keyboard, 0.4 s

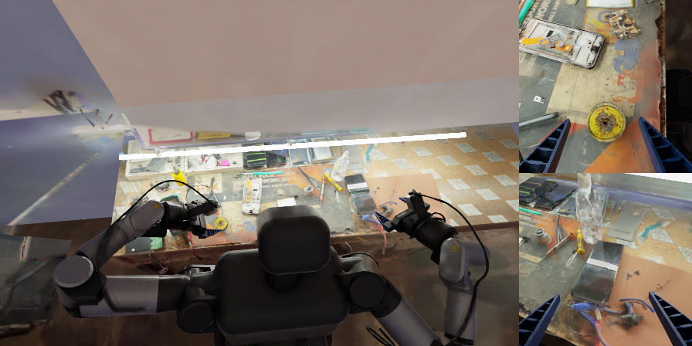R 417 1021 399, -38 59 71, 88 0 47, 101. L -181 1095 380, 67 72 19, 26 1 -97, 72. Camera 1145, -2 89 46, 100 2 0

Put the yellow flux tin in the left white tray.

L> d5 f24 w1 x4
